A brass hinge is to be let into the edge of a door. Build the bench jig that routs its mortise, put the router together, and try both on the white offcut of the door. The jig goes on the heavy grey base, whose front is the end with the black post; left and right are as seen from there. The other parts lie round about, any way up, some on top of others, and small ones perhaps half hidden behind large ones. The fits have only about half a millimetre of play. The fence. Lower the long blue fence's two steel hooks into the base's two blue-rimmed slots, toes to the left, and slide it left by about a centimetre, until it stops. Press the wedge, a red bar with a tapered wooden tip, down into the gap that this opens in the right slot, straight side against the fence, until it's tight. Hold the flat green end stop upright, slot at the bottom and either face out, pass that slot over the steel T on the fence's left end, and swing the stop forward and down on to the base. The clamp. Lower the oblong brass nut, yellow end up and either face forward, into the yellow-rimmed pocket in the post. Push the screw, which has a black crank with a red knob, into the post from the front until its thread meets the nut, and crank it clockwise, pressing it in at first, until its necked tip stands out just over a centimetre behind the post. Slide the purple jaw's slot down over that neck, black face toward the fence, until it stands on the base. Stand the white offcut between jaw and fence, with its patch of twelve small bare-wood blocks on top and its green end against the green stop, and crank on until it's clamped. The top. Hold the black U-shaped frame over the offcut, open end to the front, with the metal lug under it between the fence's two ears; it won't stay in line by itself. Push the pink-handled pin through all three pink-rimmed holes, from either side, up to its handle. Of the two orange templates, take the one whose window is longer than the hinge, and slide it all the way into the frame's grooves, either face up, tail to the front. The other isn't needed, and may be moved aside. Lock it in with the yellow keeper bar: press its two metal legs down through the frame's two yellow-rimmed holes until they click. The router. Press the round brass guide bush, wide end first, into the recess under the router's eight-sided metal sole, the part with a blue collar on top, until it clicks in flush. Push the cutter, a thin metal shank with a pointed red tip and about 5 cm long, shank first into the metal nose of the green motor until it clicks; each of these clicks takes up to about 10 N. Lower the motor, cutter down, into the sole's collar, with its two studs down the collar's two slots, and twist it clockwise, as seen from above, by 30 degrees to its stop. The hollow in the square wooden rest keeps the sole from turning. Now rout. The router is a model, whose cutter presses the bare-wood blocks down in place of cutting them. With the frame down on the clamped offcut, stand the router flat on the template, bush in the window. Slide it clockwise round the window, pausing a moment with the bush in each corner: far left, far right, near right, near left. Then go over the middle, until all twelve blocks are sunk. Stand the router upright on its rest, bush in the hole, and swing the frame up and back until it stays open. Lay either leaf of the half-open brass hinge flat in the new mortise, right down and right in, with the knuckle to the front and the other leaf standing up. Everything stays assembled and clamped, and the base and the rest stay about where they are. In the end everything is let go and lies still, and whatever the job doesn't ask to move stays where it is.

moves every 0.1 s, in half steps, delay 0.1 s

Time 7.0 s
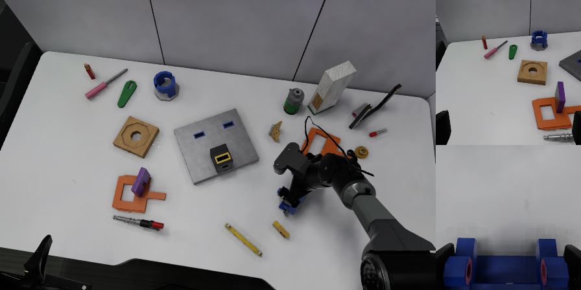C568 R545711311479596518562499578083 L410652271512545589598509482100

R500500500500500500460
R502500500500500500460
R502500500500500500460
hold
